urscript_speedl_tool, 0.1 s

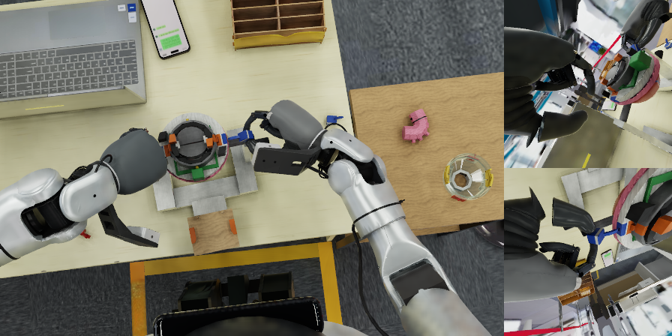R -7 1051 274, -84 53 -8, -14 -8 99, 13, tips 65 100 107, 64 118 141, 46 91 76, 21 106 83, 1 113 79. L -191 981 208, -24 84 49, -88 2 -47, 28, tips 59 -108 101, 56 -136 124, 32 -104 59, 13 -114 66, -8 -116 61. Camera 1233, 0 98 20, 100 0 0

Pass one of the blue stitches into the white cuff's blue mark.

speedl(in_tool([0.002, 0.003, -0.003, 0.01, -0.16, -0.01]), a=5) # right
rq_move(255) # right
set_thumb([0.000, 0.000, 0.000]) # right
set_index([0.000, 0.000, 0.000]) # right
set_middle([0.000, 0.000, 0.000]) # right
set_ring([0.000, 0.000, 0.000]) # right
set_little([0.000, 0.000, 0.000]) # right
speedl(in_tool([0.000, 0.000, 0.000, 0.00, 0.00, 0.00]), a=5) # left
rq_move(179) # left
set_thumb([0.000, 0.000, 0.000]) # left
set_index([0.000, 0.000, 0.000]) # left
set_middle([0.000, 0.000, 0.000]) # left
set_ring([0.000, 0.000, 0.000]) # left
set_little([0.000, 0.000, 0.000]) # left
